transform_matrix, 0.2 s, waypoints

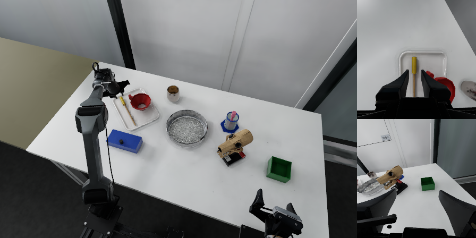R 176 -296 178, 96 -1 -26, -6 -98 -19, 100. L 504 506 81, 31 8 -95, 72 -67 18, 29. Camera -109 -50 928, 55 19 -82, 33 -95 -1
right matrix: 0.256 -0.063 0.965 0.176 -0.197 -0.980 -0.012 -0.296 0.946 -0.187 -0.264 0.178; gripper: 0.100
left matrix: 0.617 0.723 0.310 0.504 0.740 -0.667 0.081 0.506 0.266 0.179 -0.947 0.081; gripper: 0.029

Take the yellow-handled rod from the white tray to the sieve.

left matrix: 0.614 0.731 0.299 0.509 0.747 -0.660 0.081 0.507 0.257 0.173 -0.951 0.078; gripper: 0.028
